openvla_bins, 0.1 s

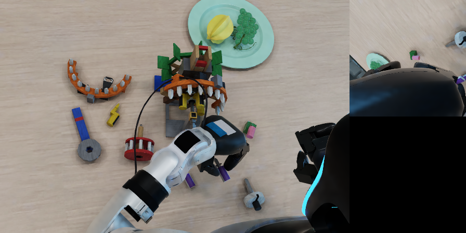R 246 59 637, -9 -11 99, -61 79 4, 22, tips -33 70 132, -34 98 125, -59 42 53. L 94 105 697, 7 80 59, 88 -33 35, 13, tips 24 74 117, 24 95 119, 54 44 49. Camera 728, 19 -41 -89

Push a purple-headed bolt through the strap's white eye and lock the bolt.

116 129 125 124 120 134 75 128 128 128 128 128 128 128 128 128 124 120 121 127 126 120 0 128 128 128 128 128 128 128 128 128
